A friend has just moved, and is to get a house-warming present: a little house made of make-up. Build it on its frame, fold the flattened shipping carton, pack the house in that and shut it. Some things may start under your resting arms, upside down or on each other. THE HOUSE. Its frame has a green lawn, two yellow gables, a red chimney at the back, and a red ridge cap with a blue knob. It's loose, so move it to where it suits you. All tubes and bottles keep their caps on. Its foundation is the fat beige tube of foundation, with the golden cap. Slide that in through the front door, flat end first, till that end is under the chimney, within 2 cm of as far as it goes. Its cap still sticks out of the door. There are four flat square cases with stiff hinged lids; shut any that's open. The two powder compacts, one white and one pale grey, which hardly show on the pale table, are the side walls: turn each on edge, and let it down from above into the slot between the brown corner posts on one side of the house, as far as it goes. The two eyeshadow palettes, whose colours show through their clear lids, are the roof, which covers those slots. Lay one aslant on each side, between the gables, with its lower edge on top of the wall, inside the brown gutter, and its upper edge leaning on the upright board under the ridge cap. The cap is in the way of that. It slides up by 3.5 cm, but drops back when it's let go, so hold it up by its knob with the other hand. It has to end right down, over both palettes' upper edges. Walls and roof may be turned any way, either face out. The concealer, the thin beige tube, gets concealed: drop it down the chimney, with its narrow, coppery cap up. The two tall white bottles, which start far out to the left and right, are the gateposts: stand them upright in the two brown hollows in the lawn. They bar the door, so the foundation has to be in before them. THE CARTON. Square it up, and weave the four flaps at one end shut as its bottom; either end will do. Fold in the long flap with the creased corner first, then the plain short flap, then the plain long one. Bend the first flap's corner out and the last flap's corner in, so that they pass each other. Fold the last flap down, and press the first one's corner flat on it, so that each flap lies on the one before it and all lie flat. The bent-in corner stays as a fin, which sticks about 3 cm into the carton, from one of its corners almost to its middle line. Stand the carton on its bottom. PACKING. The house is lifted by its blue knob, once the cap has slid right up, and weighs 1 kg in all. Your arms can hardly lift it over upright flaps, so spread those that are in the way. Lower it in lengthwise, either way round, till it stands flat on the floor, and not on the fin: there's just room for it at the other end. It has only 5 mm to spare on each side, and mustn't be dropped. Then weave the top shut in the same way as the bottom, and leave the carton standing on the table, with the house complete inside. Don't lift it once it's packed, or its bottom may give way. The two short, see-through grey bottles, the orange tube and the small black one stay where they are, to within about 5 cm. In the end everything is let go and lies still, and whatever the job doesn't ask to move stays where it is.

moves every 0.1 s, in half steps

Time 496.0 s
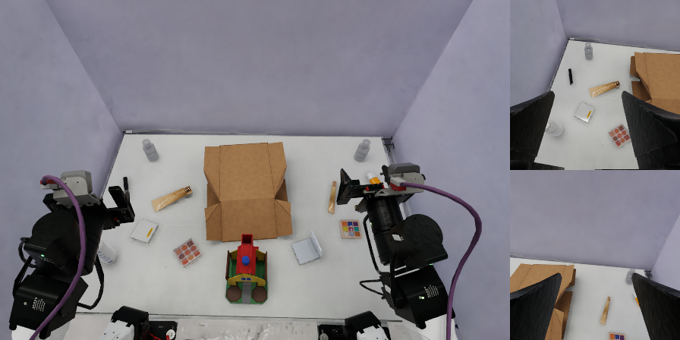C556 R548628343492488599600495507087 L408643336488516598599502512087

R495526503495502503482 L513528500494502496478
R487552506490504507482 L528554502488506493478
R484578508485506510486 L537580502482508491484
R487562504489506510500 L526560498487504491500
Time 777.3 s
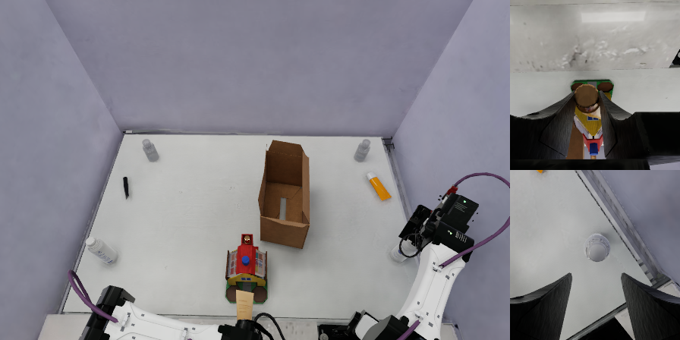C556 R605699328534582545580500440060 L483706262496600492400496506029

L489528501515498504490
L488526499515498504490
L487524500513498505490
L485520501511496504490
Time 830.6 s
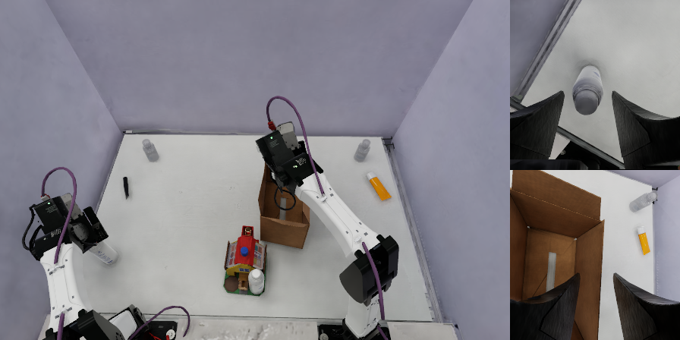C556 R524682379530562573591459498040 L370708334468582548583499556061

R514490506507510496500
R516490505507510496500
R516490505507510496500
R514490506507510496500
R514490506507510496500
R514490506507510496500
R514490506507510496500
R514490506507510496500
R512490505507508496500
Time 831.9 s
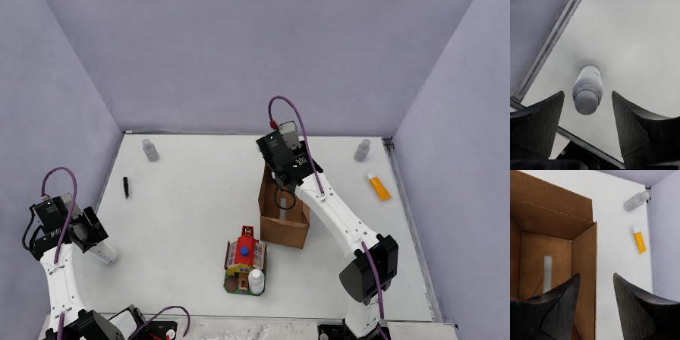C556 R526681379534560573590457493040 L370708334468582548583499556061

R501494502
R501494502
R500494500
R500494500
R500494500
R500494500
R498496501
R498494501
R500494500 L500498500500500500460
R498496501 L500498500500500500460
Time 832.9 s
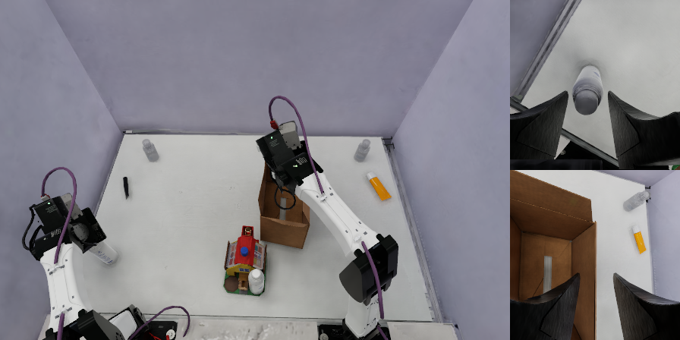C556 R526681379534560573590457493040 L370708334468582548583499556051

R498496501 L500498500500500500460
R500496500 L500498500500500500466
R498494501 L500498500500500500466
R498496501 L500498500500500500466
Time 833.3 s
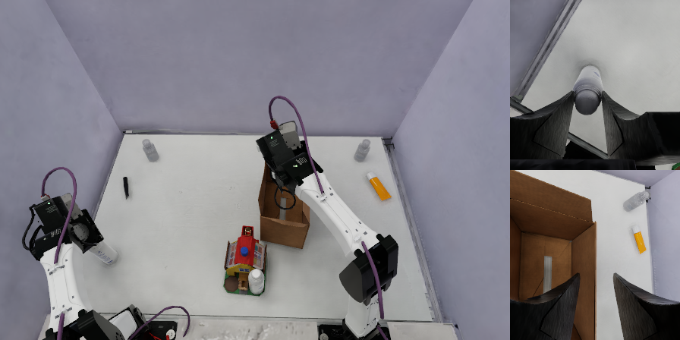C556 R526681379534560573590457493040 L370708334468582548583499556035

R500496500
R500496500
R500496500
R500496500
R500496500
R500496500
R500496500
R500496500
R500496500
R500496500
R500496500
R500496500
R500496500
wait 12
L505472502500502500490
L510444502500506500490
L538442505502518499490
L563454509503532501490
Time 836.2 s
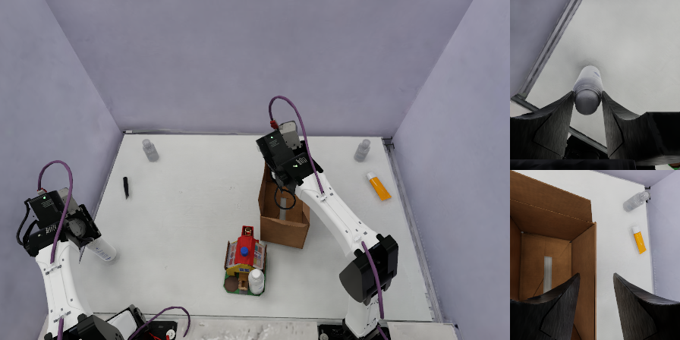C556 R526681379534559573590457493040 L372701335470581550585499553035

L568484502499532498490
L579496497496538497490
L580498498497540499490
L568498502500536500490
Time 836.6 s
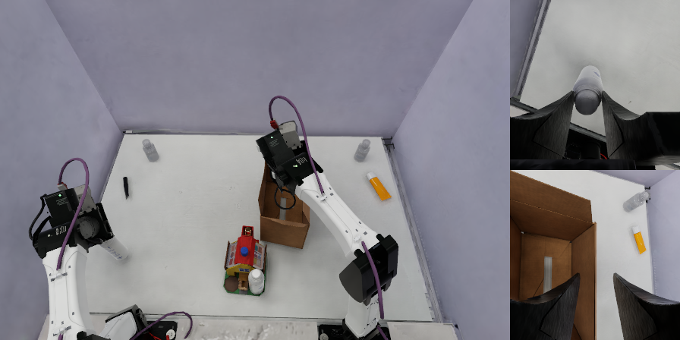C556 R526681379534559573590457493040 L382699335478582553592499540035

L575498498500538500490
L576500496500540500490
L566504494500534500490
L576506491499538498490
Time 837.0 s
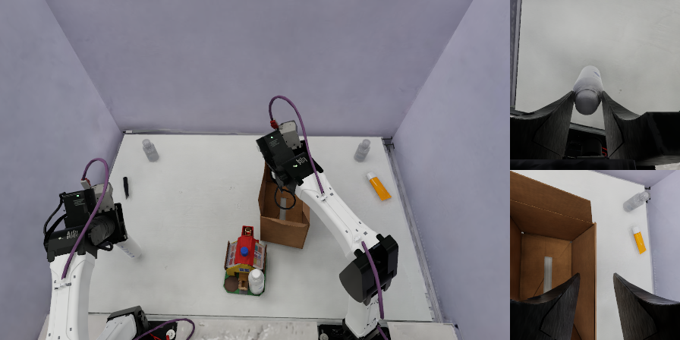C556 R526681379534559573590457493040 L396697335489581558598499520035

L577508489497538499490
L568512489497534499490
L575512485496538500490
L575512481497538499490
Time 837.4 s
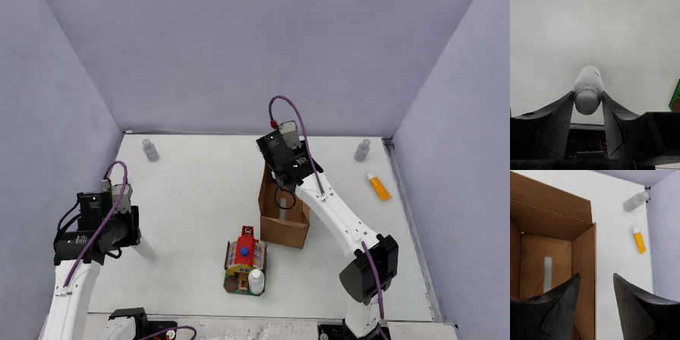C556 R526681379534559573590457493040 L407696333500581559600499501035

L565514483496534500490
L572512478497536499490
L573512475496536500490
L564512480496530500490
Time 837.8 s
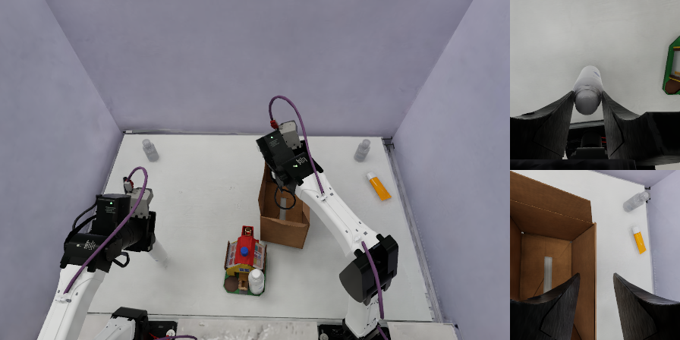C556 R526681379534559573590457493040 L419695330512581557598499480035

L568510475497532499490
L568508475497530499490
L558506478499526498490
L567504473499530498490
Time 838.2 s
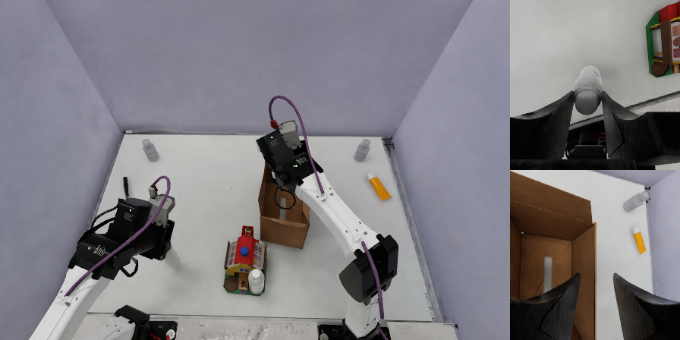C556 R526681379534559573590457493040 L430696325523582553593499462035

L566502472499530498490
L556500477500526500490
L564498472501530497490
L564494472502530499490
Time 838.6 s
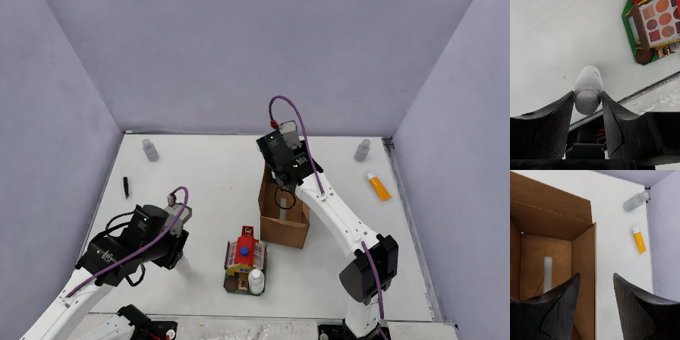C556 R526681379534559573590457493040 L439696319532582547584498447035

L557494481502526499490
L565492474501530497490
L566494472501530497490
L557494476501526497490
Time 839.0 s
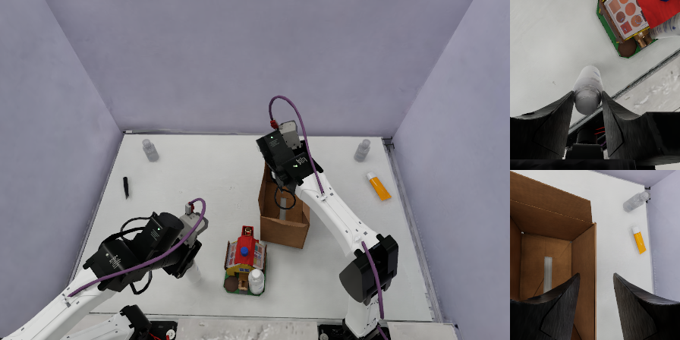C556 R526681379534559573590457493040 L448695313539582541573498432035

L567492469501532497490
L569490468501532497490
L559492475503528496490
L566496472502530495490
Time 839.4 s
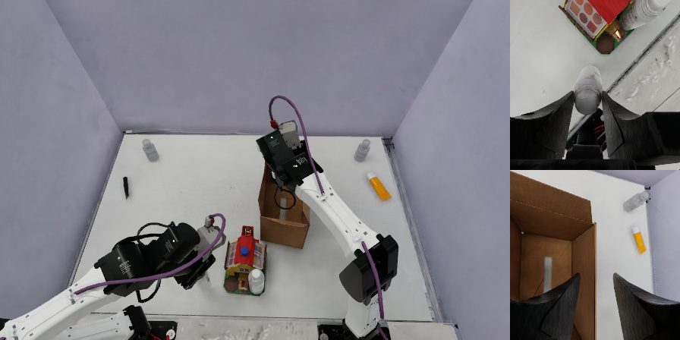C556 R526681379534559573590457493040 L457694307545583532560498420035

L563498478502528495490
L565498479502528495490
L567504496503522492490
L558508514505514491490
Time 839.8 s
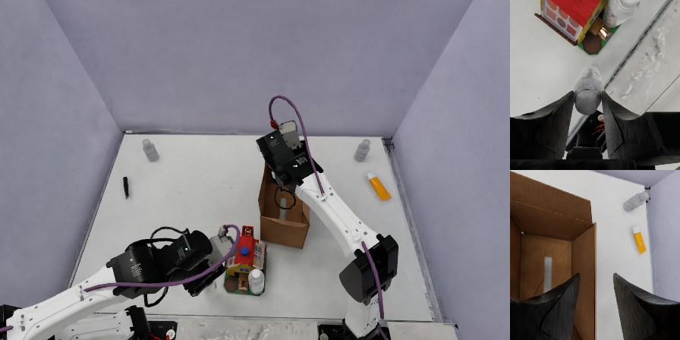C556 R526681379534559573590457493040 L462695303547584527552498414035

L552510523504510489490
L544508521505508491490
L538512519505508491490
L534514519503506492490
